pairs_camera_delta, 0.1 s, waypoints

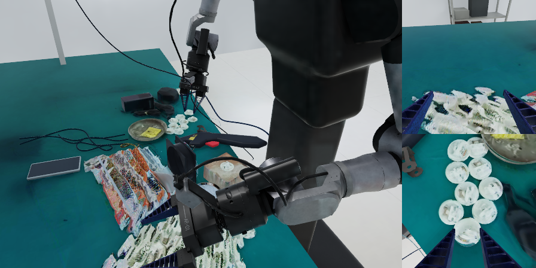R -47 -96 1256, -18 98 7, -93 -19 31, 38. L -105 206 585, -95 32 2, -16 -54 83, 103. Camera 611, 0 -85 -53

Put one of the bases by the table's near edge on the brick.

R: position x=+7 y=-31 z=-42 rotation rx=-1.5 ry=-5.1 rz=-3.2 grip=-7
